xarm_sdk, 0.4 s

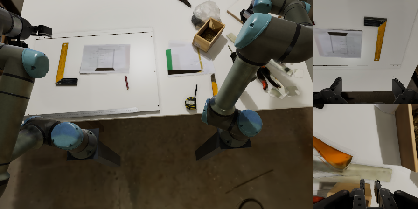R 584 -548 145, -1 1 -100, 78 63 0, 20. L 372 460 428, 48 -1 -88, 2 100 0, 88. Camera -225 23 1115, 36 -2 -93, -7 -100 0
right.set_servo_cartesian([584.1, -547.5, 145.4, -179.9, -0.6, 129.1])
right.set_gripper_position(192)
left.set_servo_cartesian([371.9, 459.8, 428.4, -179.9, 28.8, 179.2])
left.set_gripper_position(850)

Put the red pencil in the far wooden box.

right.set_servo_cartesian([546.0, -417.5, 143.4, -180.0, -0.4, 141.2])
right.set_gripper_position(289)
